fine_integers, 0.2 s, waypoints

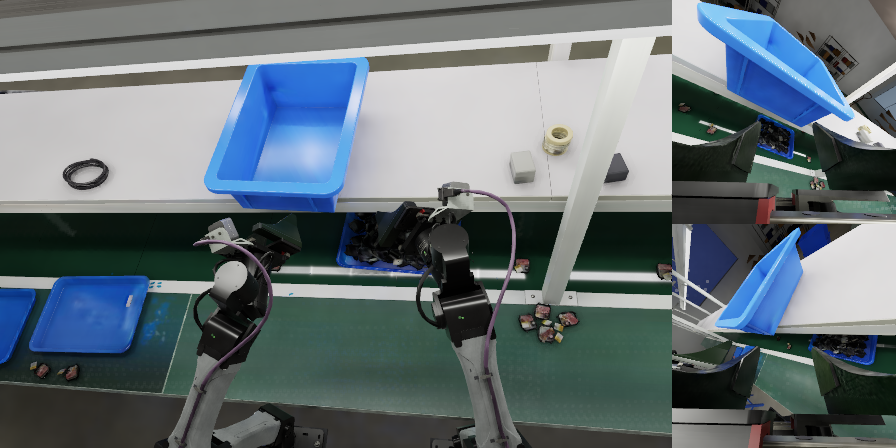R 322 -81 508, 89 45 -6, 33 -74 -58, 83. L 307 167 498, 100 8 5, 5 -85 53, 82. Camera -248 -185 1340, 54 22 -81, 12 -98 -18
32162,-8129,50840,-18798,1457,-15134,8274,30677,16702,49779,18581,6197,19997,8175

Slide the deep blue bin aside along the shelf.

32529,-5529,51703,-17145,2395,-12777,8202,30244,19023,51854,15802,9305,19730,8100
